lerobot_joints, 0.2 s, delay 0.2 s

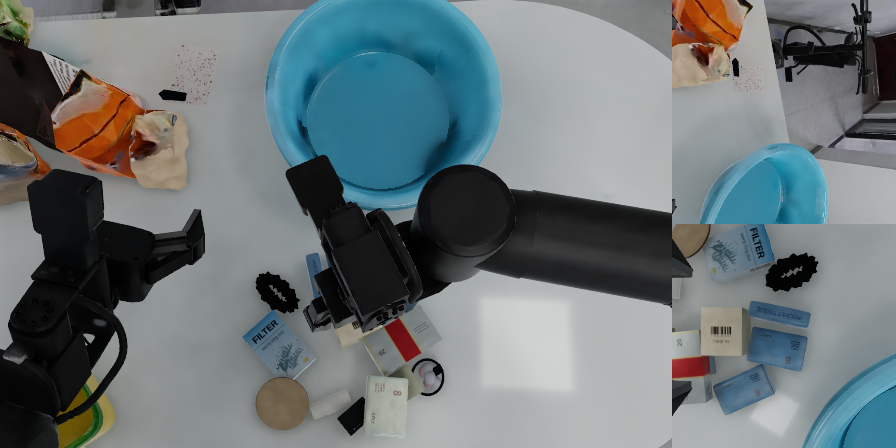R joints -63 -27 87 -109 -149 36 -87, 282 1 139, 0 0 -100, 47 -88 0, 77. L joints 21 13 11 -161 24 78 5, 364 227 238, 82 -12 -55, -16 -99 -2, 107. Camera 156 17 848, 30 2 -95, 5 -100 0
{"right_j1.pos": -63.5, "right_j2.pos": -26.7, "right_j3.pos": 87.2, "right_j4.pos": -108.5, "right_j5.pos": -148.5, "right_j6.pos": 36.3, "right_j7.pos": -86.9, "right_grip.pos": 72, "left_j1.pos": 20.8, "left_j2.pos": 12.9, "left_j3.pos": 10.6, "left_j4.pos": -160.7, "left_j5.pos": 23.7, "left_j6.pos": 78.3, "left_j7.pos": 4.7, "left_grip.pos": 100}

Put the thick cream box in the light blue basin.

{"right_j1.pos": -61.4, "right_j2.pos": -25.0, "right_j3.pos": 94.2, "right_j4.pos": -101.7, "right_j5.pos": -138.0, "right_j6.pos": 36.1, "right_j7.pos": -75.9, "right_grip.pos": 72, "left_j1.pos": 20.8, "left_j2.pos": 12.9, "left_j3.pos": 10.6, "left_j4.pos": -160.7, "left_j5.pos": 23.7, "left_j6.pos": 78.3, "left_j7.pos": 4.7, "left_grip.pos": 100}
